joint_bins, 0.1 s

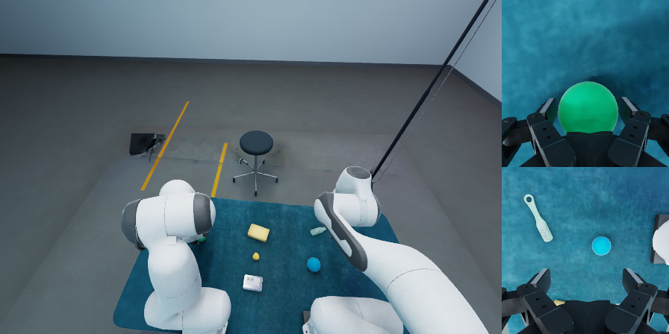R joints 0 -40 -1 -154 -1 112 46, 319 -253 303, -5 -1 -100, -100 1 5, 85. L joints 1 13 11 -158 -11 170 83, 368 350 24, -1 0 -100, -97 25 1, 72. Camera -103 57 1121, 67 3 -74, 6 -100 0

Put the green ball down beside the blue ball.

128 128 128 128 128 128 128 255 126 126 131 128 131 125 125 94
